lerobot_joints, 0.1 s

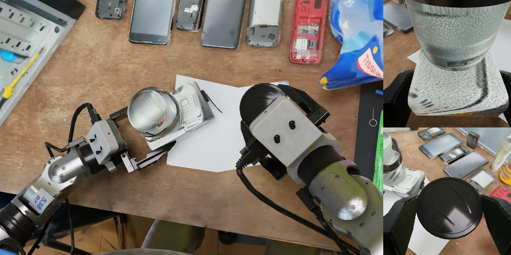R joints -49 -108 84 -47 70 -19 -5, 222 -114 158, 62 61 -49, 70 -71 0, 60. L joints -1 61 -33 -12 -33 -12 -20, 210 75 37, 47 -81 -36, -87 -50 -1, 67. Camera 162 -197 709, 6 31 -95, 2 -95 -31
{"right_j1.pos": -49.2, "right_j2.pos": -107.9, "right_j3.pos": 83.5, "right_j4.pos": -47.1, "right_j5.pos": 69.8, "right_j6.pos": -18.9, "right_j7.pos": -5.0, "right_grip.pos": 73, "left_j1.pos": -0.6, "left_j2.pos": 61.4, "left_j3.pos": -32.9, "left_j4.pos": -12.0, "left_j5.pos": -33.0, "left_j6.pos": -11.5, "left_j7.pos": -19.6, "left_grip.pos": 82}

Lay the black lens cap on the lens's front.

{"right_j1.pos": -49.2, "right_j2.pos": -107.9, "right_j3.pos": 83.5, "right_j4.pos": -47.1, "right_j5.pos": 69.8, "right_j6.pos": -18.9, "right_j7.pos": -5.0, "right_grip.pos": 53, "left_j1.pos": -4.6, "left_j2.pos": 59.1, "left_j3.pos": -35.5, "left_j4.pos": -13.2, "left_j5.pos": -31.8, "left_j6.pos": -7.6, "left_j7.pos": -20.7, "left_grip.pos": 61}
